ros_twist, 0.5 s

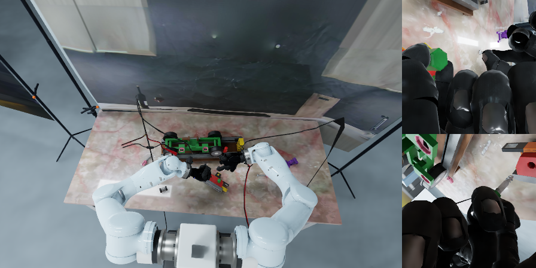R 419 -116 138, -2 32 -95, 5 -94 -32, 28, tips -31 -123 201, -7 -160 190, -6 -127 125, 12 -123 117, 18 -112 91. L 409 -33 118, 56 -30 -77, -44 -90 3, 17, tips -3 133 208, 10 148 195, 4 121 123, 13 120 110, 29 119 94. Camera -91 -23 1274, 54 3 -84, 5 -100 0

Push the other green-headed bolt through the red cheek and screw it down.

right_twist: {linear: {x: 0.000, y: 0.000, z: 0.000}, angular: {x: -0.01, y: 0.00, z: 0.00}}
right_gripper: {position: 0.031}
right_thumb: {thumb_x: 0.000, thumb_y: 0.000, thumb_z: 0.000}
right_index: {index_x: 0.000, index_y: 0.000, index_z: 0.000}
right_middle: {middle_x: 0.000, middle_y: 0.000, middle_z: 0.000}
right_ring: {ring_x: 0.000, ring_y: 0.000, ring_z: 0.000}
right_little: {little_x: 0.000, little_y: 0.000, little_z: 0.000}
left_twist: {linear: {x: -0.007, y: -0.036, z: -0.024}, angular: {x: 0.11, y: -0.07, z: -0.13}}
left_gripper: {position: 0.000}
left_thumb: {thumb_x: 0.000, thumb_y: 0.000, thumb_z: 0.000}
left_index: {index_x: 0.000, index_y: 0.000, index_z: 0.000}
left_middle: {middle_x: 0.000, middle_y: 0.000, middle_z: 0.000}
left_ring: {ring_x: 0.000, ring_y: 0.000, ring_z: 0.000}
left_little: {little_x: 0.000, little_y: 0.000, little_z: 0.000}
